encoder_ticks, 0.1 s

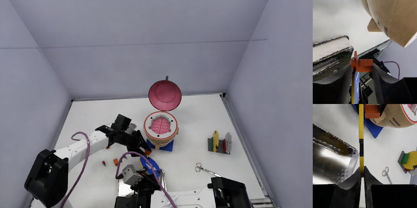R joints 84 97 66 -51 60 33, 165 -30 141, 86 -1 -51, 37 -68 64, 5. L joints -30 104 72 -31 33 -61, 286 0 127, 5 -68 -73, 37 -67 64, 37. Camera -46 -53 878, 65 -1 -76, -4 -100 -2
3006,3151,2803,1468,2733,2421,5,1703,3226,2870,1699,2425,1352,37

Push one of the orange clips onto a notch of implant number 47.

3006,3151,2803,1468,2733,2421,0,1698,3219,2863,1697,2431,1336,0
